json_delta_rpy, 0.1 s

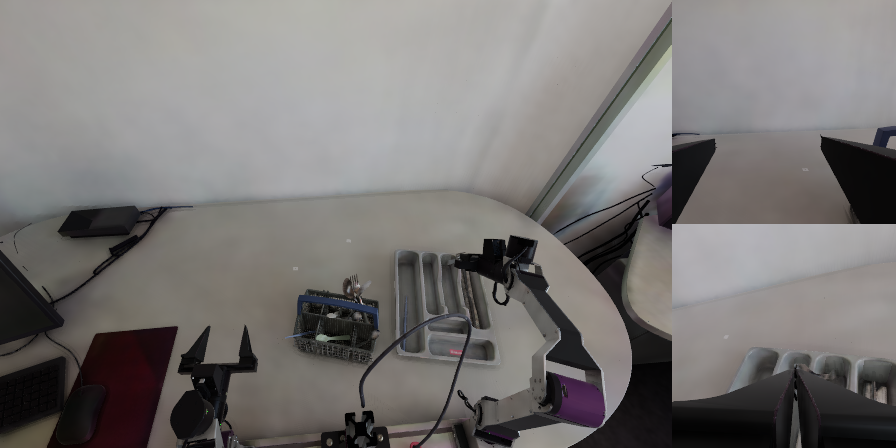R 411 -364 190, 77 22 -61, 7 -96 -26, 2. L 236 284 224, 100 -6 3, -6 -100 -2, 87. Camera -56 38 906, 66 -4 -75, -8 -100 -2

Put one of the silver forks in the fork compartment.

{"right": {"position": {"x": -8.1, "y": 1.7, "z": -6.1}, "rotation": {"roll": -1.1, "pitch": 1.1, "yaw": 1.0}, "grip": 0.00}}
